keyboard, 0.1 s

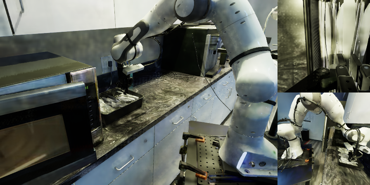R -87 430 979, 5 100 -2, -70 2 -71, 13. Camera 509, 0 40 92, 100 1 0

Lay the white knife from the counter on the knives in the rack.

> a1 f1 x13
